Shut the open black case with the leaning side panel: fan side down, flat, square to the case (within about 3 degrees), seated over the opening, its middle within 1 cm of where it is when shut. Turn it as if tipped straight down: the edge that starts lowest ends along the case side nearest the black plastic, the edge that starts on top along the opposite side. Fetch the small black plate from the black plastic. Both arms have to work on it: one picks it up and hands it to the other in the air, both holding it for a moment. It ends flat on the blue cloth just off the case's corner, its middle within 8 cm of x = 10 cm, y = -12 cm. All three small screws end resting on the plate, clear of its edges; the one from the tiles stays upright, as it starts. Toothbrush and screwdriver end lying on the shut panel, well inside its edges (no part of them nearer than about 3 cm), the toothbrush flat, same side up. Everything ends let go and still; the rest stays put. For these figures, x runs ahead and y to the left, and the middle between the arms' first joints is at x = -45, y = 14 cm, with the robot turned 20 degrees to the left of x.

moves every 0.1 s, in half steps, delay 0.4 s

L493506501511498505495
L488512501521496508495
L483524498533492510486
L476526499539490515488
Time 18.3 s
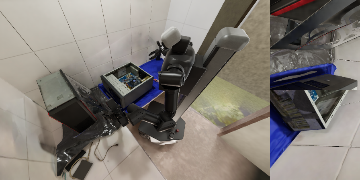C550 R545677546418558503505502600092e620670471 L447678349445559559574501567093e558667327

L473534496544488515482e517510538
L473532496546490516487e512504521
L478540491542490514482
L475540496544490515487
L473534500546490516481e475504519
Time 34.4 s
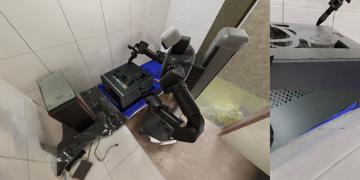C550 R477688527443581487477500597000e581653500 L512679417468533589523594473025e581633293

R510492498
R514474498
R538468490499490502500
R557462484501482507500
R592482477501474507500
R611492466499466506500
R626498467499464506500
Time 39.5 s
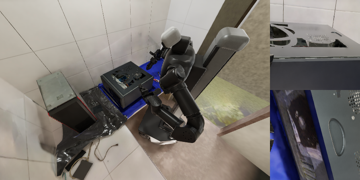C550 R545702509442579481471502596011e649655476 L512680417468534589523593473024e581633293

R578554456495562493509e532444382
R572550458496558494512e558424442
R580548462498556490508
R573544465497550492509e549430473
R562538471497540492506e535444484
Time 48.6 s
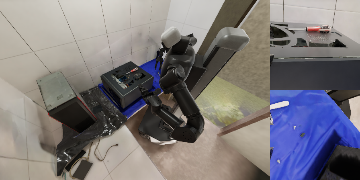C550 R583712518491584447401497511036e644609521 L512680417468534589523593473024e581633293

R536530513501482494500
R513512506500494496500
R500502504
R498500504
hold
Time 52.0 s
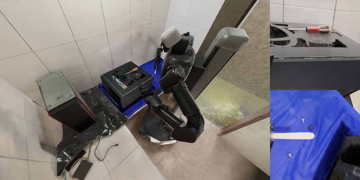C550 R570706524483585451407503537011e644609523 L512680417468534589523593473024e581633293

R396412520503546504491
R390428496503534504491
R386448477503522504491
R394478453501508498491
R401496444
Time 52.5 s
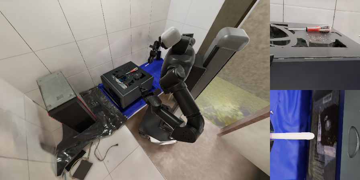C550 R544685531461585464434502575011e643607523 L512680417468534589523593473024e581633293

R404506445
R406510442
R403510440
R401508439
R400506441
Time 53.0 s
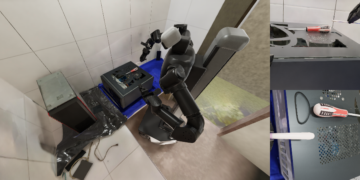C550 R515678520456584469442500582011e621590531 L512680417468534589523593473024e581633293

R398506440
R405504444
R414504448
R436510463
R457516474
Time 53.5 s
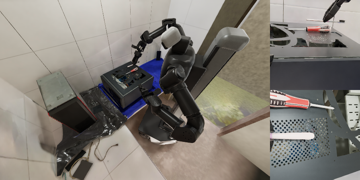C550 R490679505457585469442501582011e592581529 L512680417468534589523593473024e581633293

R481524488
R492526494
R498528499
R498526499
R500518500502500501517
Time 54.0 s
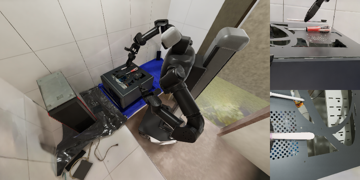C550 R475682496457585469442501581011e576582524 L512680417468534589523593473024e581633293

R500510500502500501517
R501504498500500500515
R501502498500500500506
hold
hold
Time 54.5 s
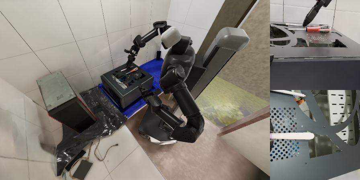C550 R475687496457585469442500581023e574584524 L512680417468534589523593473024e581633293

hold
R505482503 L489500481506490496500
R509466504 L479498462512480490500
R513444506499496502506 L465504436515468483500
R517436502496492503506 L453504420520460479500
R523440494495482506521 L446508403521452475500
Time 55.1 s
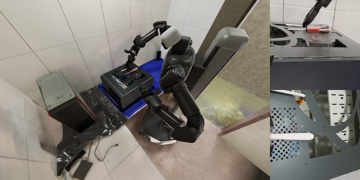C550 R476686496457585469442500581026e575583524 L511679416466531589524594476024e583632293

R533448483492472507518 L441506394524446474500
R539456479492468507529 L441506390527444473500
R538456479491468509521 L441504390527444473500
R538456477491468509531 L439504389527446473500
R539458479492468507522 L440502392527446473500e529490519
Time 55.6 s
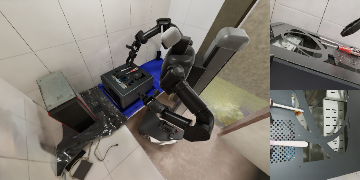C550 R481672494459582460431502572044e583579526 L498678396440524577545589508024e595626297

R533464483492472507525 L443506391526446475500e518492513
R527470487495478506516 L446508393528446476500
R513484496496490503510 L448522385528446476500
R502492501 L451530379528448476500e502522514
L456542377525450477500e487524500
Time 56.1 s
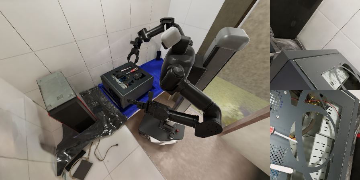C550 R491662487469575442413501549083e591579529 L482679368415526546550568554024e606624304

L462550380521454479500
L466558380521456481500
L466562376521456481500e471544504
L466560376522456482500e457542492
L465560377521458481500
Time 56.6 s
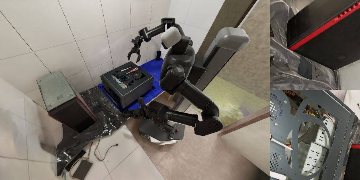C550 R493660487471574440410500545093e592580529 L471690337409540512529540587024e606630307

L467560378521456481500
L463558377521456481500
L463558377521456481500e420550491
L464558375521456481500e408544487
L468556381520458483500
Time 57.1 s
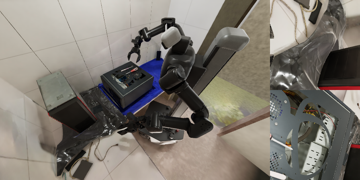C550 R493660487470574440411500545093e592580529 L465708306419558487497518598024e596642309

L469552388520460483500
L473542411518468487500
L478532428513474491500
L489518463507486495500
L495506488
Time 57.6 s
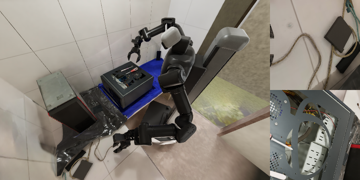C550 R493660487470574440411500545093e592580529 L458725277440575473463503593024e577653308

hold
hold
hold
hold
L489510495
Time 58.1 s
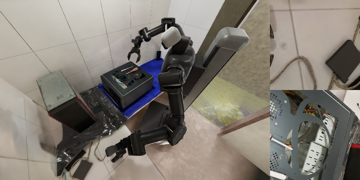C550 R493660487470574440411500545093e592580529 L455729268446579471452500588024e564655307

L479518489
L474524485500500500495
L472526484500500500495
L479524487
L486520493
L493518496
L495516497
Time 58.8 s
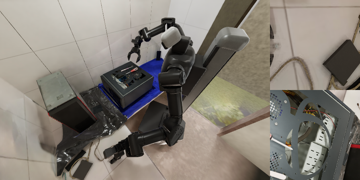C550 R493660487470574440411500545093e592580529 L450733265446579471452499588021e560655307

L496510498
hold
L500502500498500499480
L500502500498500499480
L502502501500500500487
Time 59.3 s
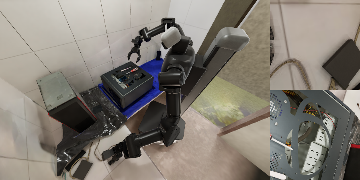C550 R493660487470574440411500545093e592580529 L448737264446579471452499588020e556655307

L503502499500500500495
L503502499500500500495
L503502499500500500495
hold
L503482499
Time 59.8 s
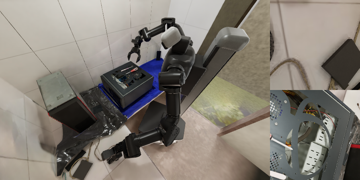C550 R493660487470574440411500545093e592580529 L447737264445579471452500588006e556655307

L502462501
L494452530499506502495
L489454562499512502495
L489468602502520501495
L486474623501524503495
L487480637500526500495
L488482640500526500495
L485478638502528501495e501522530
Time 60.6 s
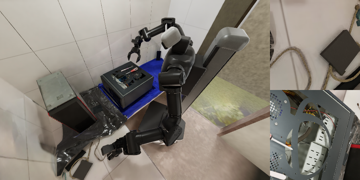C550 R493660487470574440411500545093e592580529 L447728275444579474459500591006e559656308

L486478640502528501495e496522531
L481474640503524504495
L481478640503524504495
L472484640502524501495
L465486641502522501495
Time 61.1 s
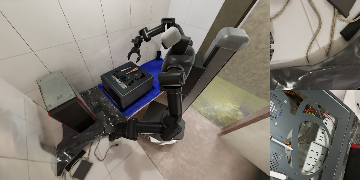C550 R493660487470574440411500545093e592580529 L445724308441579487481501598006e561659313

L451488639503516504495
L444494633501512503495e433526567
L436502629502510501495e422522575
L426502626504506502495
L420506619
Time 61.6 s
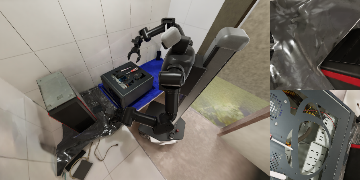C550 R493660487470574440411500545093e592580529 L438721342439579498498501600006e552664322

L419508618
L424508612
L427506605
L444506581
L456504565
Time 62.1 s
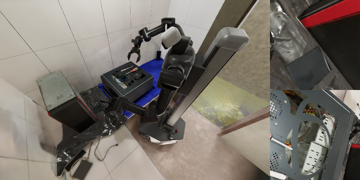C550 R493660487470574440411500545093e592580529 L421724370438579501502501600006e534667339

L475500532
L490496515
L497496501
L497496501
L496496500
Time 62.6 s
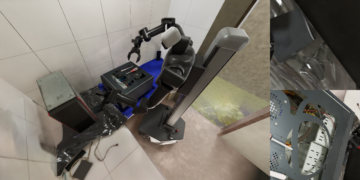C550 R493660487470574440411500545093e592580529 L409726388438579502503500600006e520663352

L497496501
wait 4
L487510487
L474522476
L468532466
L468534466
L479528476
L491522487
L498518499
